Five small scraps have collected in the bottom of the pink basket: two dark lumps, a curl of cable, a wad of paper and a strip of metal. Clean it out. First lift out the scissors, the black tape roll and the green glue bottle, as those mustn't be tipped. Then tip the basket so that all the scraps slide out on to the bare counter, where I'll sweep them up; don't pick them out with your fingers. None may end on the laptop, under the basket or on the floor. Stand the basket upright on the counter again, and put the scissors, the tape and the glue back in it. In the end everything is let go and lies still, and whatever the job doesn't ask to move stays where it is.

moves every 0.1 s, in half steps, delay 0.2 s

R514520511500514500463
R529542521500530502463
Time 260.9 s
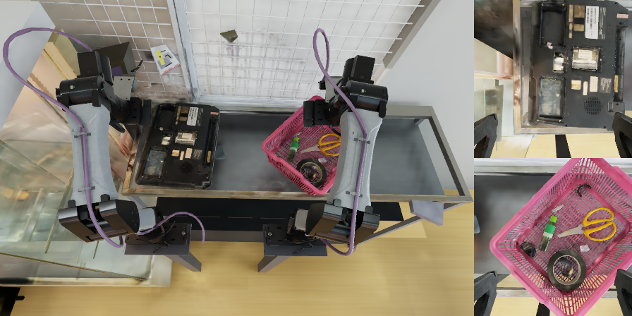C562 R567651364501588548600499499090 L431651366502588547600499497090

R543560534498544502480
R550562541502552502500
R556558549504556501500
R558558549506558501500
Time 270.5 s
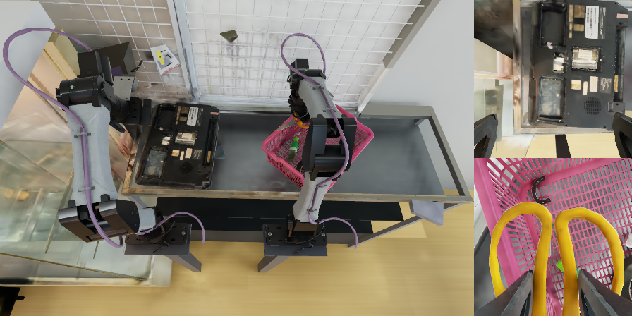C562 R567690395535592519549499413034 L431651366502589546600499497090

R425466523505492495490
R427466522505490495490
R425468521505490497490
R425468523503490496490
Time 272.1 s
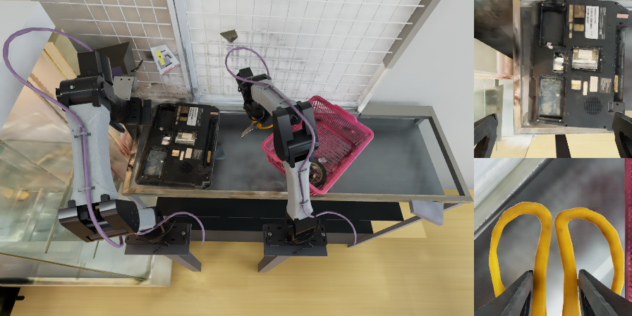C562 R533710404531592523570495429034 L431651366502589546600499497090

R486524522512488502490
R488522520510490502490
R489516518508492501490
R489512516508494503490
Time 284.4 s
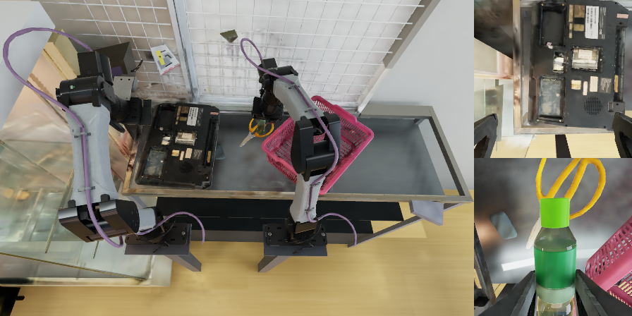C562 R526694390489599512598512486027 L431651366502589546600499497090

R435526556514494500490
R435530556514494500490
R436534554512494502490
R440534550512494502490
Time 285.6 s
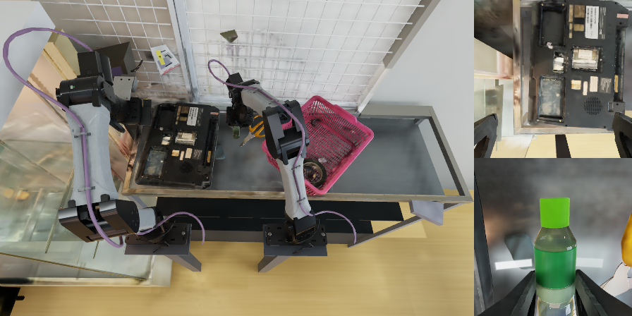C562 R506717401488599512599513498027 L431651366502589546600499497090

R489510514508502499490
R492512509
R492512509
R495512507
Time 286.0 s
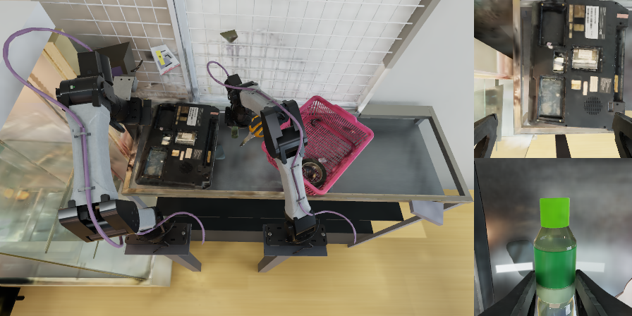C562 R504720403487598514599513498027 L431651366502589546600499497090

R494510509
R495504507
R495500507
R497498508
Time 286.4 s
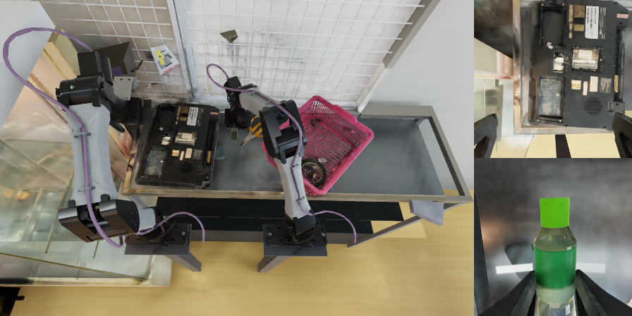C562 R504722403487598515599513498027 L431651366502589546600499497090

R497496506
R499498506
R497498506
R497496504
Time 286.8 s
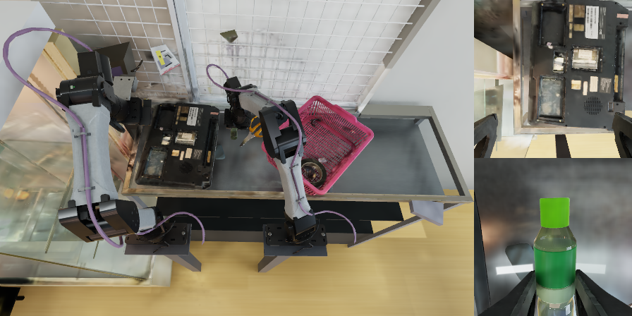C562 R504722403487598515599513498027 L431651366502589546600499497090

R499496504
hold
hold
hold
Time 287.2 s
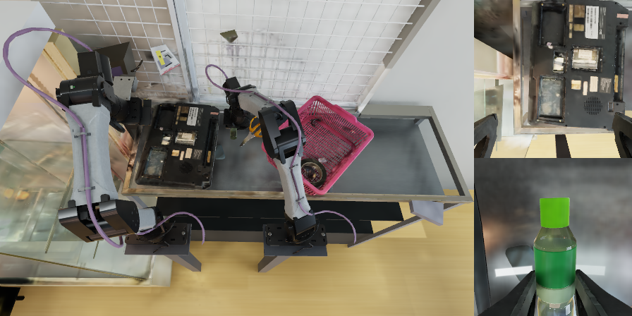C562 R503722403488598516599513498027 L431651366502589546600499497090

hold
R500498500500500500526
R500498500500500500526
R500498500500500500523
hold
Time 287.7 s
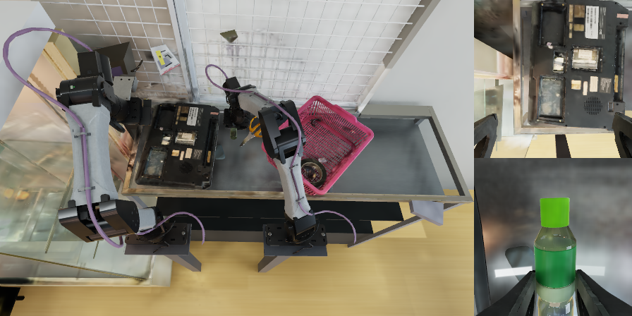C562 R503722403488598517599513498051 L431651366502589546600499497090

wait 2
R504466501
R508436499
R519396497502494500500
R525364496506490501500
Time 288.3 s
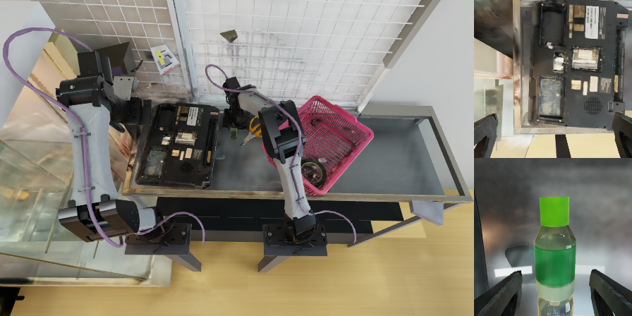C562 R504721403489598515599512497052 L431651366502589546600499497090

R546350484515484505488
R564352473525480506488
R574388458524480504493
R575422454520480500500
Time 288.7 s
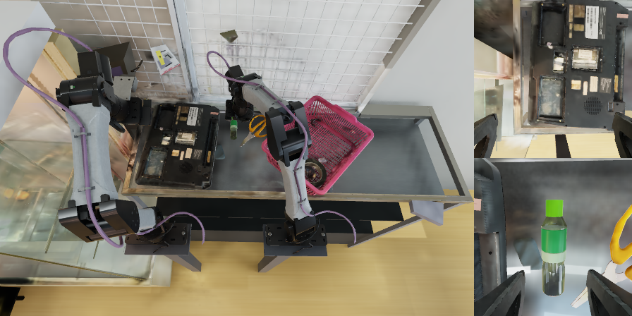C562 R509703402487597521599513502040 L431651366502589546600499497090

R559448466518480499500
R559462466511480496500
R561460466507480495500
R561458466503480492500
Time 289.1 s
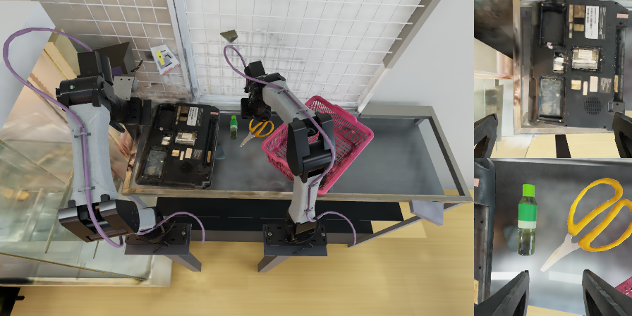C562 R521694395487595527599511509040 L431651366502589546600499497090

R567460455499480492500
R568464447496480489500
R567468443494480489500
R569468443492480488500
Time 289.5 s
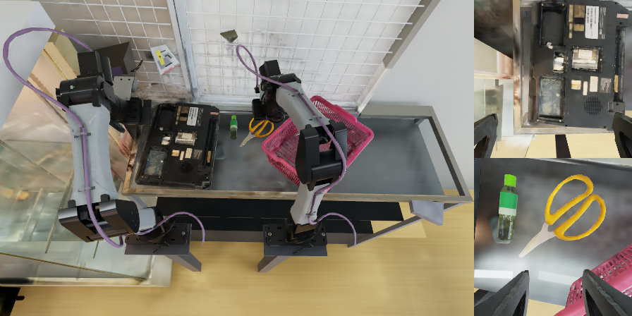C562 R530689392489595528599507514040 L431651366502589546600499497090

R572468440492480486500
R569470441492480486500
R570472437490480486500
R572474438491480484500
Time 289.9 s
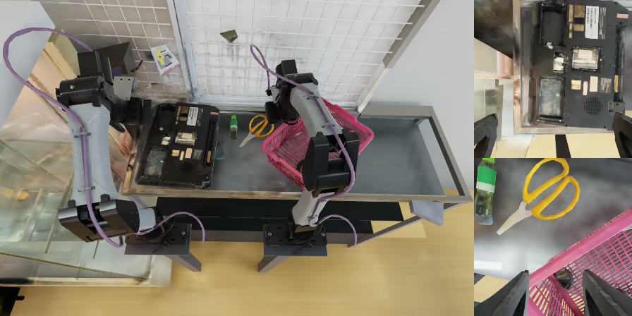C562 R543684384493597525598502521040 L431651366502589546600499497090

R570478439491482484500
R572482438489482484500
R574484436489480484500
R572486438489482484500
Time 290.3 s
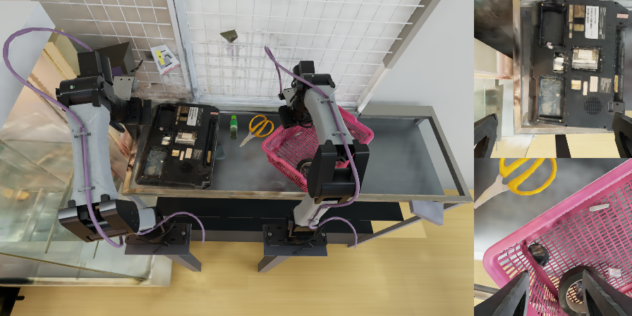C562 R555681377499598521596495526040 L431651366502589546600499497090

R574490436489482484500
R572492436487480481500
R570494439487480483500
R569504441487480483500
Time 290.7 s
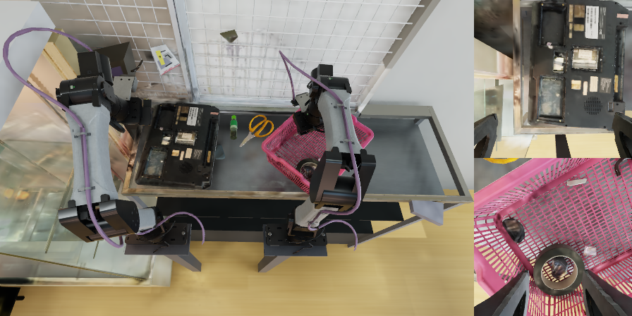C562 R567679370506598517595489531040 L431651366502589546600499497090

R569516441487480483500
R565522444487482483500
R556538459484480487500
R547552476482480489500
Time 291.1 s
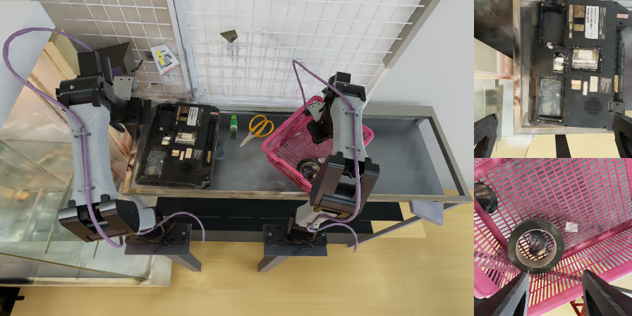C562 R579682361513599510592485537040 L431651366502589546600499497090

R539560485481480493500
R528574491474480497500
R521584496467482502500
R514574499469484505500
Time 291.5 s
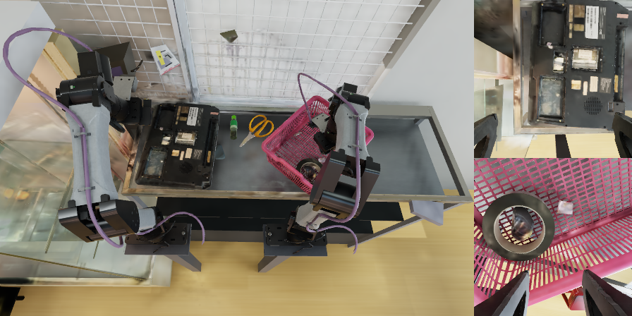C562 R585690358516599501588485545040 L431651366502589546600499497090

R511578496472488507500
R508576491478492508500
R506568491483494507500
R504566491487496506500
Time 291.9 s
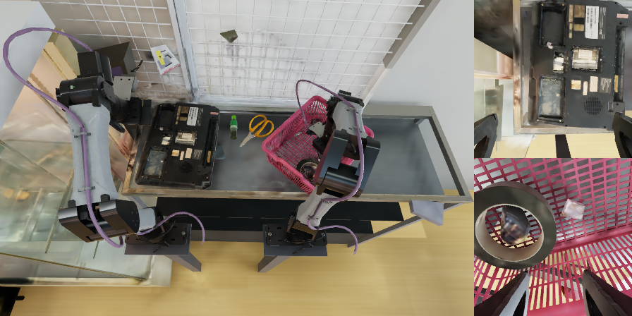C562 R587703358514598488586494551040 L431651366502589546600499497090

R503556494493496503500
R503546494
R503540496
R503536496
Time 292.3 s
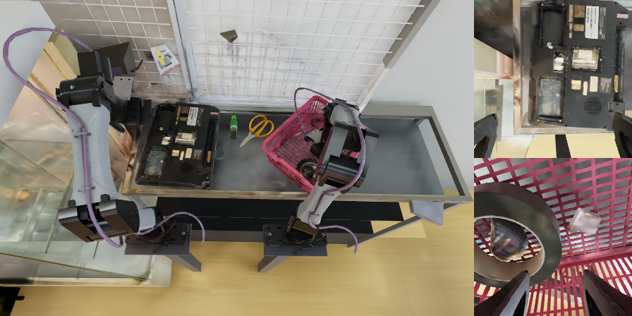C562 R587712358513598484585497552040 L431651366502589546600499497090

R501532494
R499528492495498503500
R499526492495498503500
R500522490495498505500
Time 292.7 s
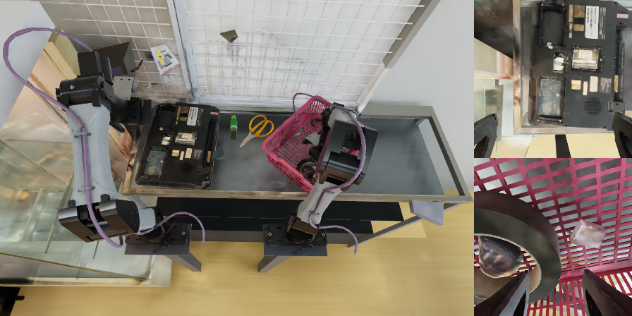C562 R588716358514598485585496552040 L431651366502589546600499497090

R498522487493498505500
R498520487493498505500
R496520487493498505500
R496520487493498505500
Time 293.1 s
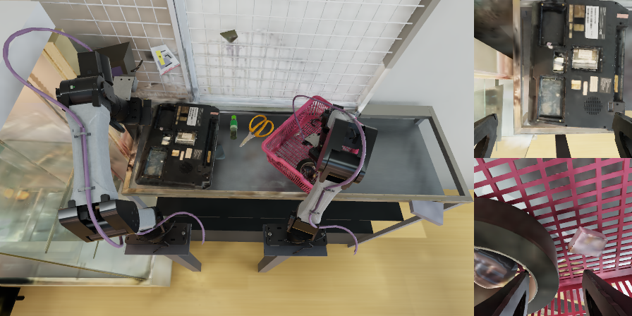C562 R588718359514598486585496552040 L431651366502589546600499497090

R496516487493498505500
R496512487495498505500
R497510485495498505500
R497508485495498505500
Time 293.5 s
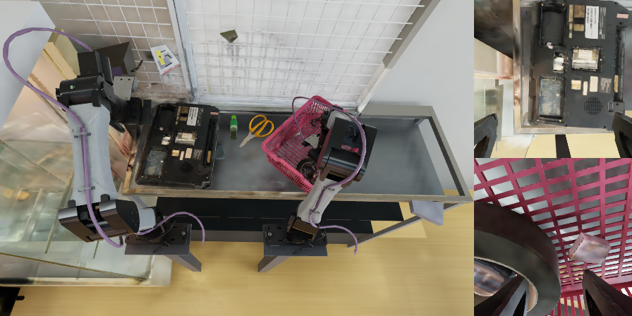C562 R588720359514598485585496552040 L431651366502589546600499497090

R496506487495498505500
R494504487493498505500
R494504487493498505500
R494504489493498503500
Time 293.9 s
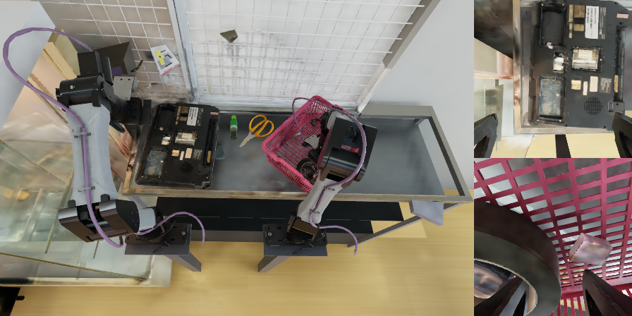C562 R588720359514598485585496553040 L431651366502589546600499497090

R496504489
R495502491
R497500493
R498500498
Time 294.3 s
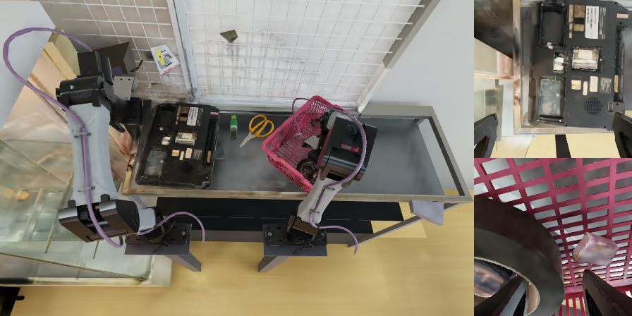C562 R588721357513598483585498553040 L431651366502589546600499497090

hold
hold
hold
hold
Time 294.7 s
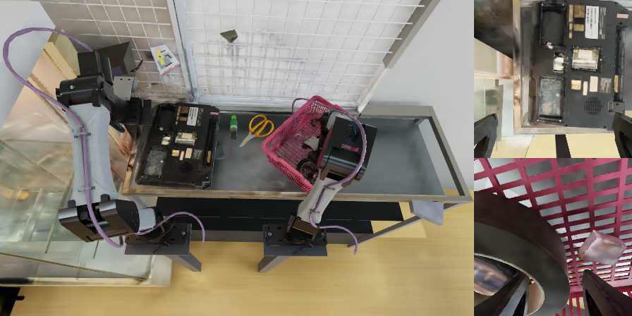C562 R588721357513598482585499553040 L431651366502589546600499497090

hold
R500498502502500500460
R500498502502500500460
R500498502502500500482
R502498502502500500490
R500498502502500500490
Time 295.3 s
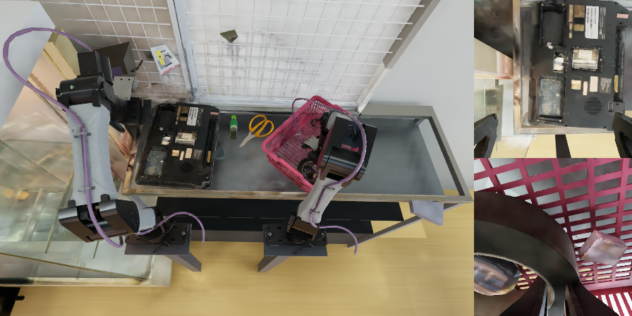C562 R588721357513598482585499553011 L431651366502589546600499497090

R500498502502500500490
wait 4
R506472503
R509446506
R515404509502500498490
R518372513507500495490
R517354507518498489490
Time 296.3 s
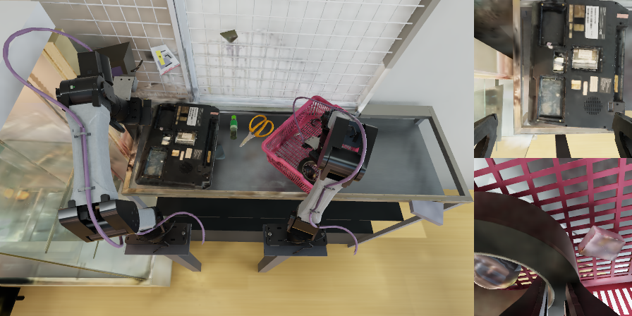C562 R589717358512598482585499553011 L431651366502589546600499497090

R515354497525496484490
R510356490525492482490
R511358498524490480490
R483370505515488486490
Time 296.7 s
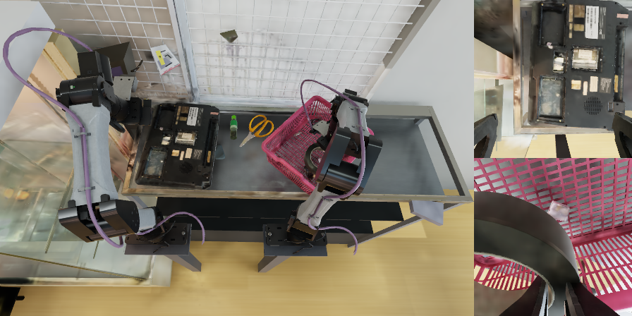C562 R591695361518598497583486553011 L431651366502589546600499497090

R455384504507486493490
R427420499500486500490
R412448493499490504490
R413468489499494504490
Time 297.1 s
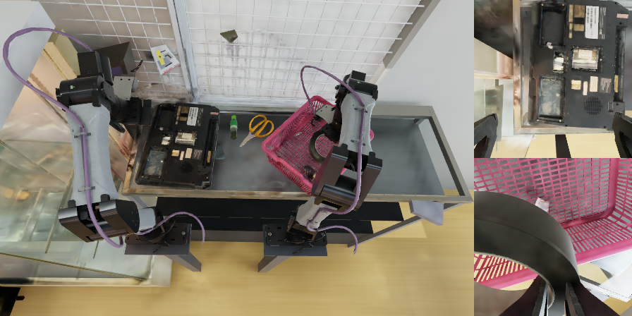C562 R588678363523597507579478558011 L431651366502589546600499497090

R414474493501498504490
R415474499505498505490
R416474503507500507490
R414474505509500508490
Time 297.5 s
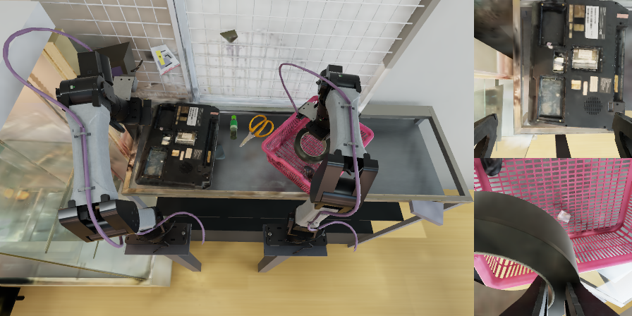C562 R572674363520598506573481566011 L431651366502589546600499497090

R411472507509500508490
R412474505508500510490
R412476505506502509490
R412480505505502509490
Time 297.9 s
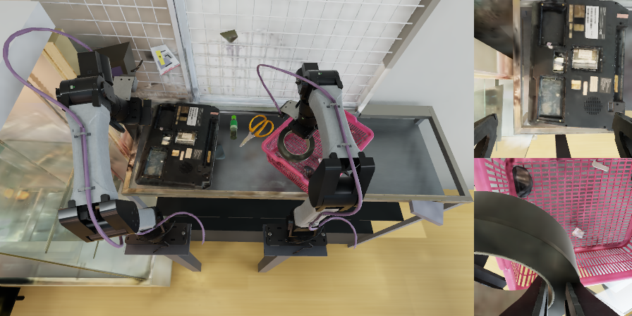C562 R558672363516598508570483570011 L431651366502589546600499497090

R413484507503502509490
R411488509501500508490
R411490509499500508490
R411488509499500508490
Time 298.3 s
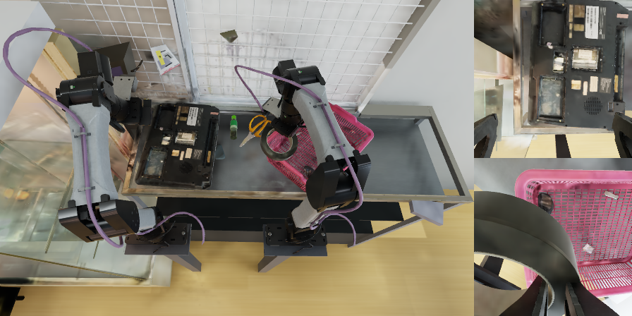C562 R544670363512599510567484572011 L431651366502589546600499497090

R409492508499500508490
R409498508499500508490
R411500507499500508490
R420522506499500506490
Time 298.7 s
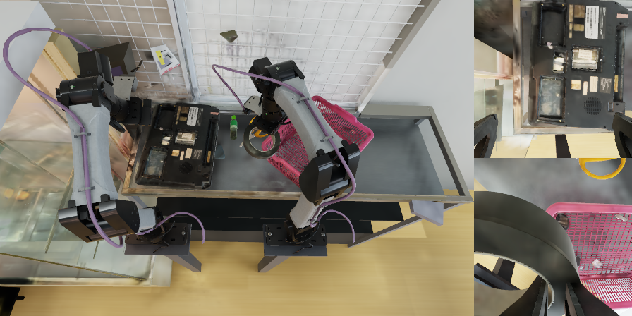C562 R531669364509599510564487575011 L431651366502589546600499497090

R428542507501500506490
R437554509501500504490
R453574514500498502490
R466584518502498500490
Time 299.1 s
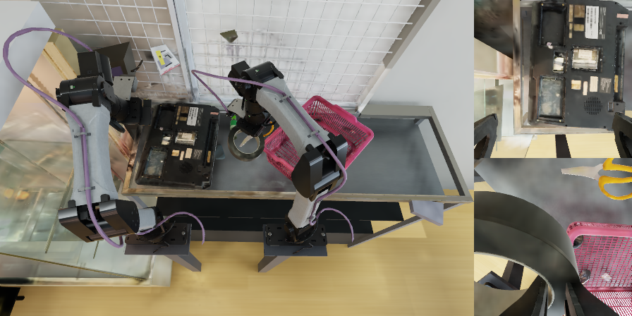C562 R519674363507600507561490579011 L431651366502589546600499497090

R476588520502498500490
R480590521497496495490
R480590523491492492490
R480592521486492489490
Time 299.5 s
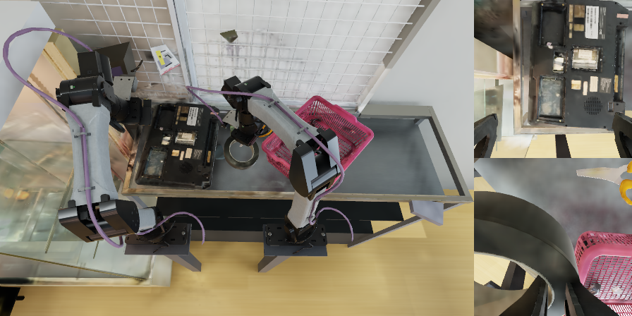C562 R517687363509600503560492580011 L431651366502589546600499497090

R485594514482490487490
R490594510484488487490
R493582505486488489490
R493574505491490492490
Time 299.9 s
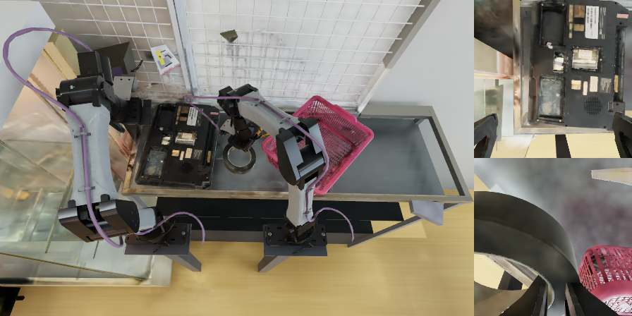C562 R516699364514599495557496582011 L431651366502589546600499497090

R493564505496490497490
R493554505500492498490
R493548505502494498490
R492542509
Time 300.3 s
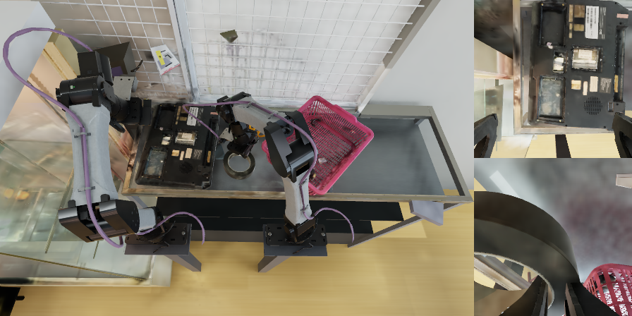C562 R516711364518598489553500585011 L431651366502589546600499497090

R493538507
R495534505
R495532503
R495528503
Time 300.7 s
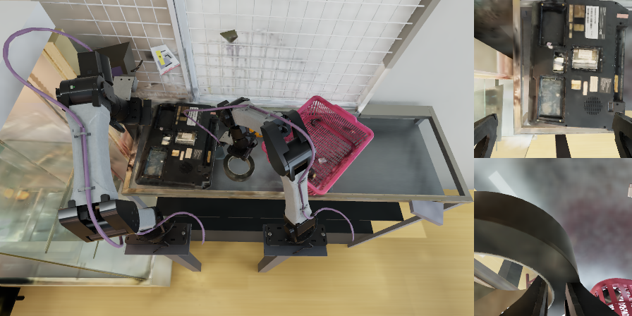C562 R515716364518598490553499585011 L431651366502589546600499497090

R496528501
R496526501
R498526500
R498524500
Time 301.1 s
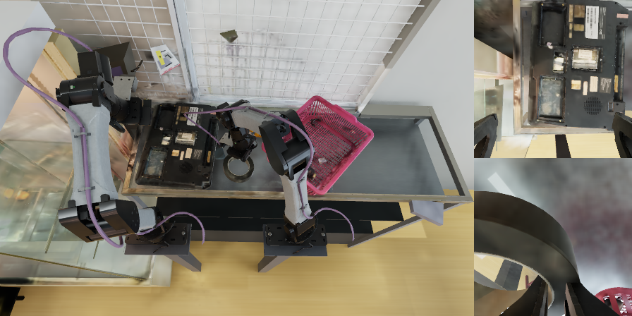C562 R515718365517598490553499585011 L431651366502589546600499497090

R498520500
R498516500
R498514500
R498512498
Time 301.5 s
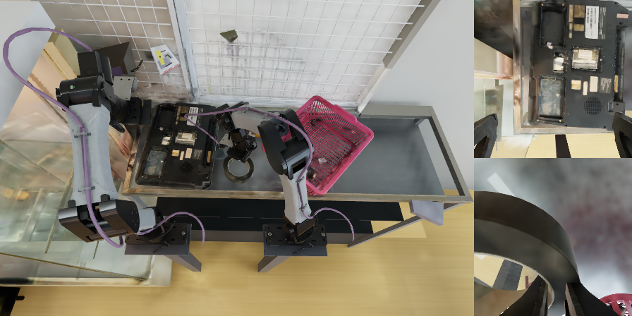C562 R515719365517598490553499585011 L431651366502589546600499497090

R498512498
R498510498
R500506500
hold
